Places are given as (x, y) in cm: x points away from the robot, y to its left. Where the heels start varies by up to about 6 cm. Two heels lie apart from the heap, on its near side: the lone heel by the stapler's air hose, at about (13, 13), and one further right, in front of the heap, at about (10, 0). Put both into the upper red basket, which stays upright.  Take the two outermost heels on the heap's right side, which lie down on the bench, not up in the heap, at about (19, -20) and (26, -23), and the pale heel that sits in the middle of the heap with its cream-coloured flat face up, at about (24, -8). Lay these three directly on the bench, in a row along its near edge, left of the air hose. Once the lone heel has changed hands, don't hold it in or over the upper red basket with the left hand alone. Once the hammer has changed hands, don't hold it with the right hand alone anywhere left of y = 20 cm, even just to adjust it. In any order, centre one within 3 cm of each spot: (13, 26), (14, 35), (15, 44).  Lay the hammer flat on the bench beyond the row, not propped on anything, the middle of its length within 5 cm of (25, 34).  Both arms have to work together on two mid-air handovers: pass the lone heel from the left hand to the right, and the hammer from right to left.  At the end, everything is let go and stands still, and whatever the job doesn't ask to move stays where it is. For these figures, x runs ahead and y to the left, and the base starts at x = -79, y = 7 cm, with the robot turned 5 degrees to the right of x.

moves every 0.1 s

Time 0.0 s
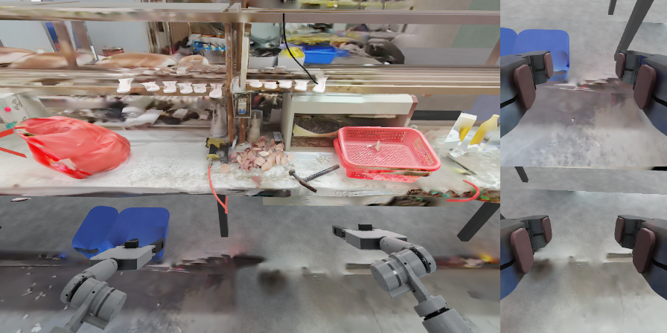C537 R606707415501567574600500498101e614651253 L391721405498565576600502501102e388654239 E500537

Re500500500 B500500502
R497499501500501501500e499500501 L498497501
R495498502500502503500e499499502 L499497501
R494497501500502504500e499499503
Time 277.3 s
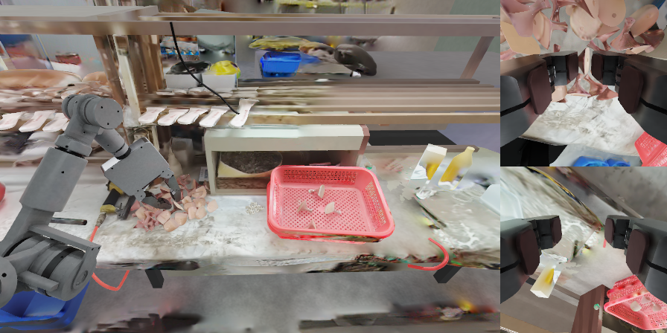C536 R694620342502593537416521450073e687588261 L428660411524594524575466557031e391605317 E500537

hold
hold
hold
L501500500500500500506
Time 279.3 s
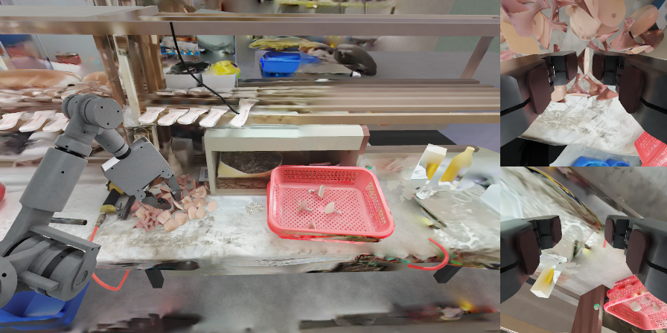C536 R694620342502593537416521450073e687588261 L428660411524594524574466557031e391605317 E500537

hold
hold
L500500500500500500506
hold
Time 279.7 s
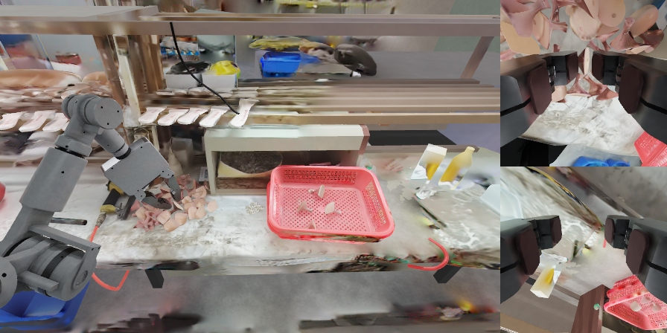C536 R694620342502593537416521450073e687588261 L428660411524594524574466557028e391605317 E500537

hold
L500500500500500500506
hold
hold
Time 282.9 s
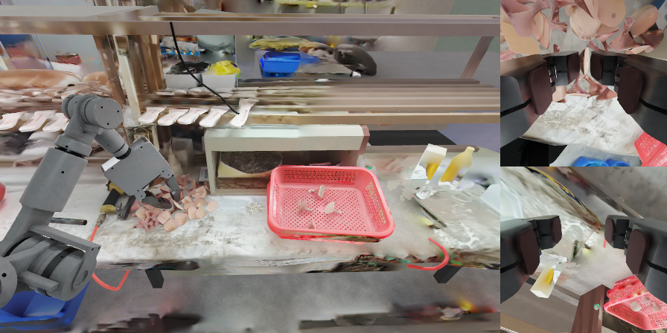C536 R694620342502593537416521450073e687588261 L428660411524594525574466557028e391605317 E500537

hold
hold
hold
hold
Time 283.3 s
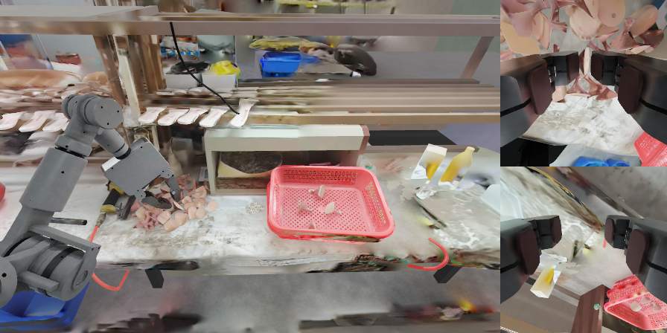C536 R694620342502593537416521450073e687588261 L428660411524594525574466557030e391605317 E500537

L500500500500500500506
hold
hold
L500500500500500500506
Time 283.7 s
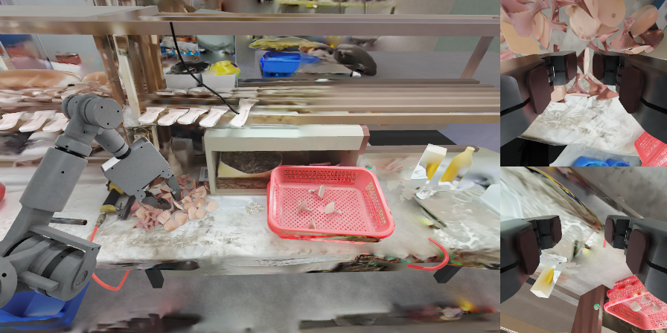C536 R694620342502593537416521450073e687588261 L428660411524594525574466557032e391605317 E500537

hold
hold
L500500500500500500506
hold
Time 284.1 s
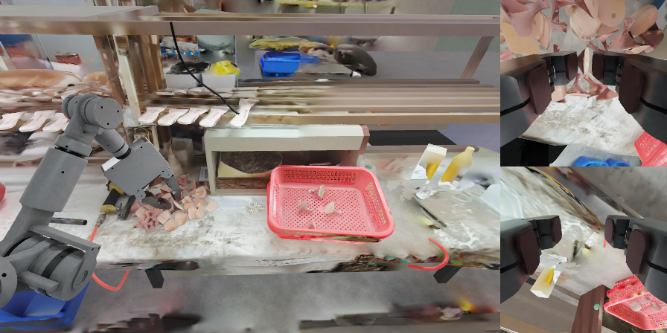C536 R694620342502593537416521450073e687588261 L428660411524594525574466557028e391605317 E500537

hold
L500500500500500500506
hold
hold
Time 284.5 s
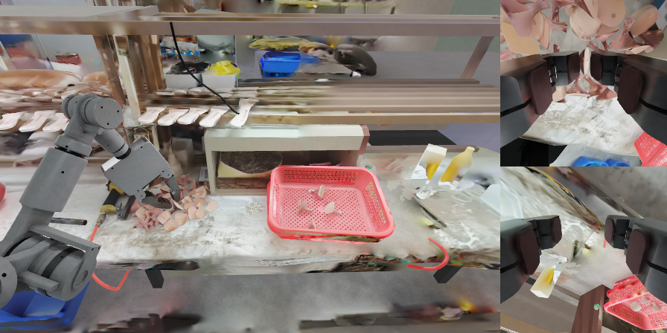C536 R694620342502593537416521450073e687588261 L428660411524594525574466557029e391605317 E500537

L500501500500500500505
hold
hold
hold
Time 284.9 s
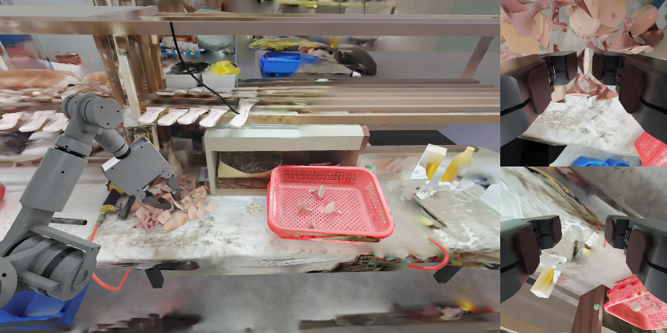C536 R694620342502593537416521450073e687588261 L428660411524594525574466557033e391605317 E500537

hold
hold
hold
hold
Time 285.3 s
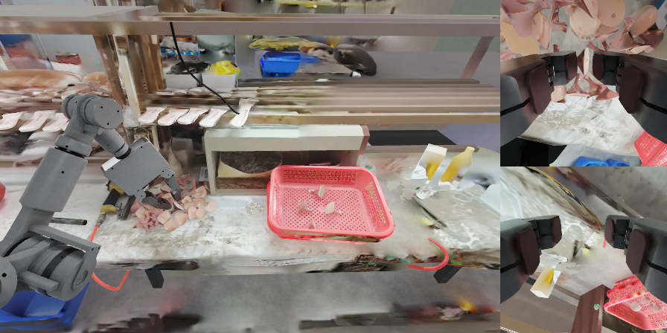C536 R694620342502593537416521450073e687588261 L428660411524594525574466557031e391605317 E500537

hold
hold
L500500500500500500506
hold
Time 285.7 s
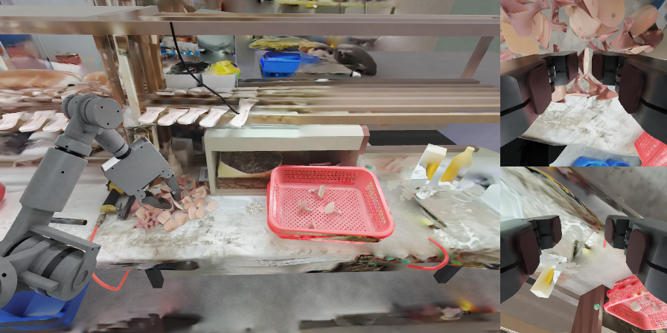C536 R694620342502593537416521450073e687588261 L428660411524594525574466557028e391605317 E500537

hold
L500500500500500500506
hold
hold
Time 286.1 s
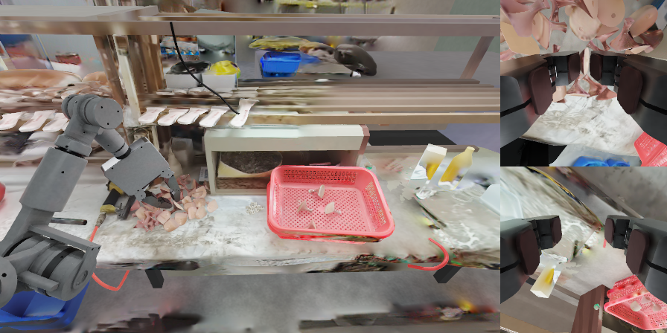C536 R694620342502593537416521450073e687588261 L428660411524594525574466557029e391605317 E500537

L500500500500500500506
hold
hold
L500500500500500500506
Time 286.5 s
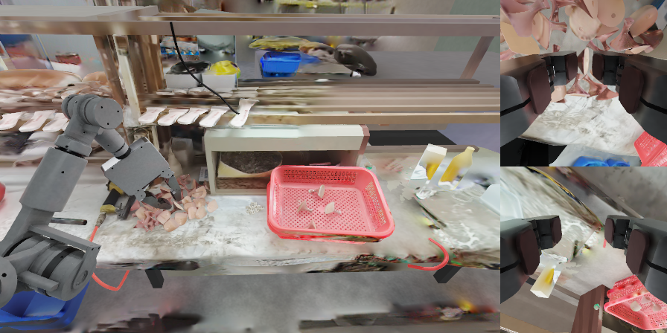C536 R694620342502593537416521450073e687588261 L428660411524594525574466557033e391605317 E500537

hold
hold
hold
hold
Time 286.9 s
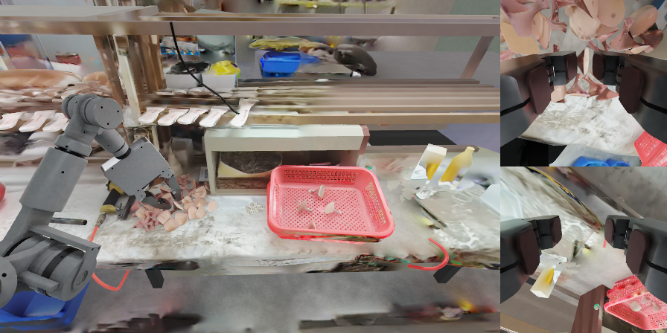C536 R694620342502593537416521450073e687588261 L428660411524594525574466557030e391605317 E500537

hold
hold
hold
hold
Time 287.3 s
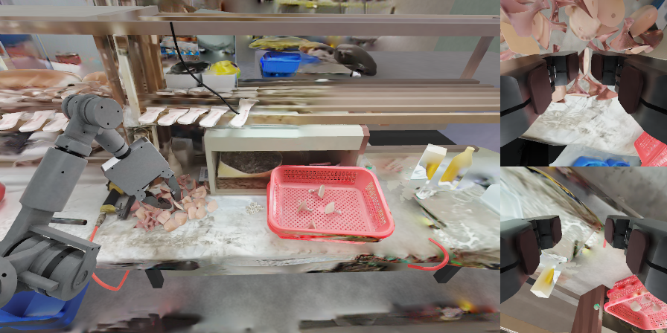C536 R694620342502593537416521450073e687588261 L428660411524594525574466557028e391605317 E500537

hold
L500500500500500500505
hold
hold
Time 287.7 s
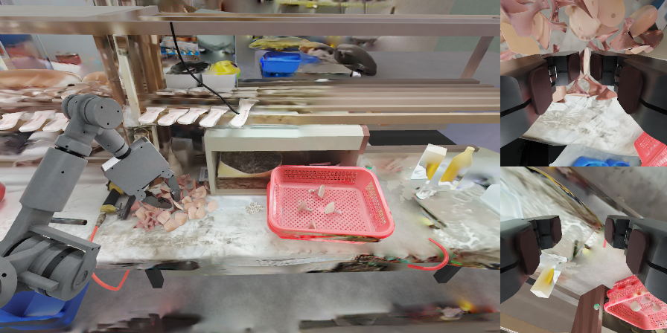C536 R694620342502593537416521450073e687588261 L428660411524594525574466557029e391605317 E500537

L500500500500500500507
hold
hold
L500500500500500500506
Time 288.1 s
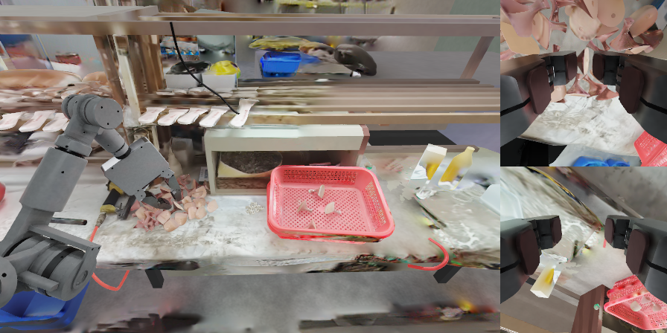C536 R694620342502593537416521450073e687588261 L428660411524594525574466557033e391605317 E500537

hold
hold
L500500500500500500505
hold
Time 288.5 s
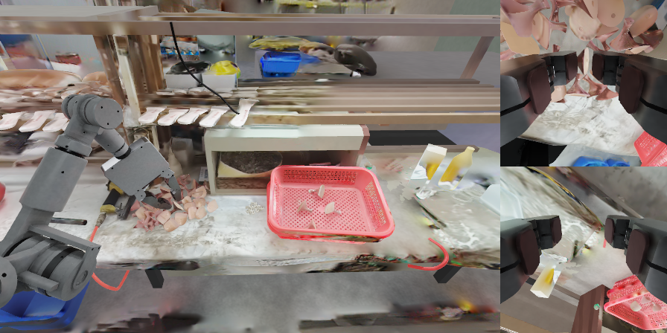C536 R694620342502593537416521450073e687588261 L428660411524594525574466557029e391605317 E500537

hold
hold
hold
hold
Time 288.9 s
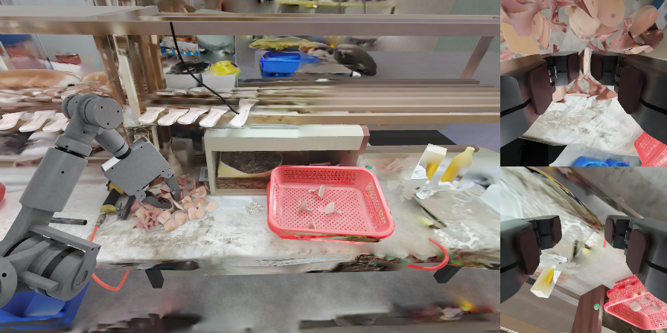C536 R694620342502593537416521450073e687588261 L428660411524594525574466557028e391605317 E500537

hold
L500500499500500500505
hold
hold
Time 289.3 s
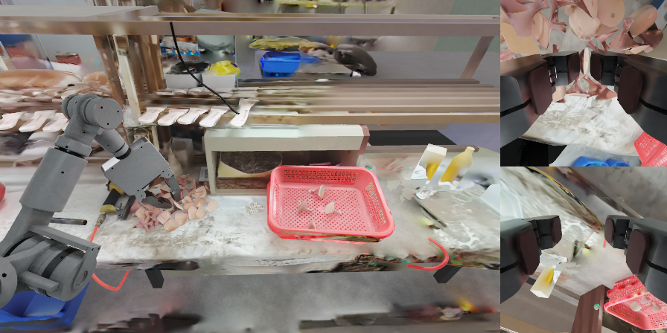C536 R694620342502593537416521450073e687588261 L428660411525594525574465557029e391605317 E500537

L500500500500500500506
hold
hold
L500500500500500500506
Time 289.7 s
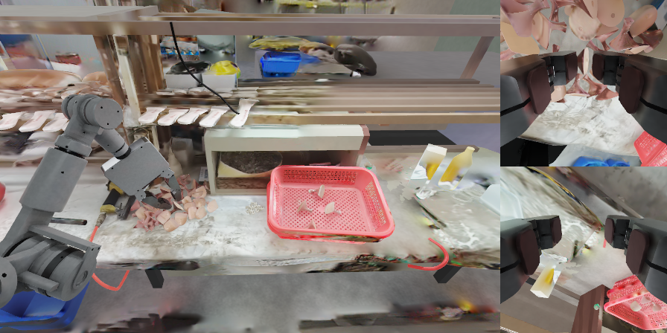C536 R694620342502593537416521450073e687588261 L428660411525594525574465557032e391605317 E500537

hold
hold
L500500500500500500506
hold
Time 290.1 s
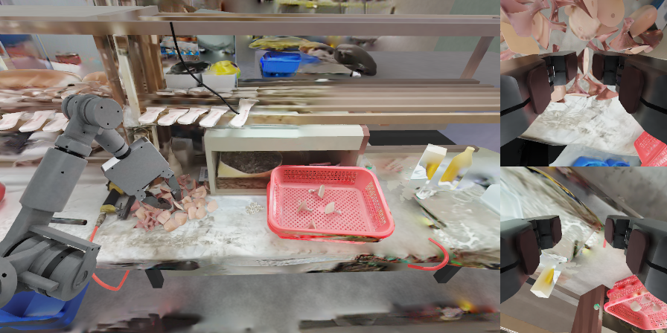C536 R694620342502593537416521450073e687588261 L428660411525594525574465557029e391605317 E500537

hold
L500500500500500500505
hold
hold
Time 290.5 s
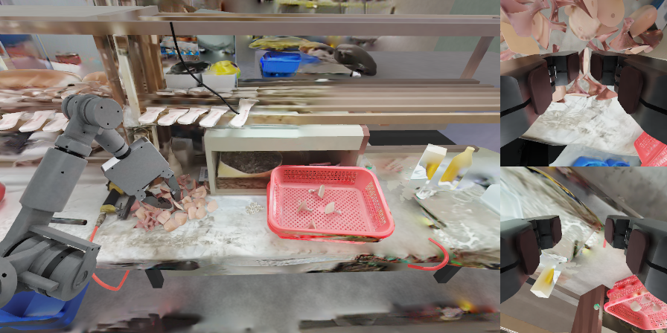C536 R694620342502593537416521450073e687588261 L428660411525594525574465557029e391605317 E500537

hold
hold
L500501501499500500482
L501502501499500500486
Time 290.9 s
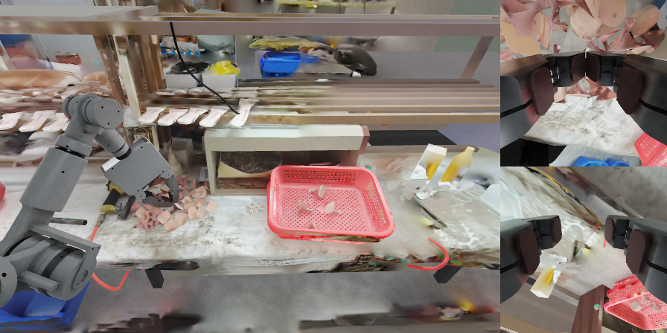C536 R694620342502593537416521450073e687588261 L428661411524594524574466558015e391605317 E500537

L501502500499501500505
L501502501
L501502501499500500500
L501502501498500500500
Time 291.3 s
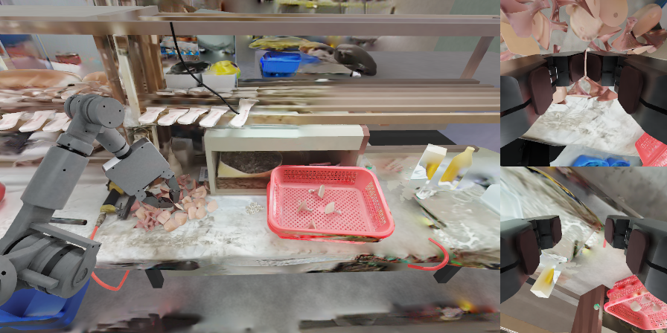C536 R694620342502593537416521450073e687588261 L428662411524594523575467558015e391604318 E500537

L501502501
L501501501
L501502501498500499500
L501503501
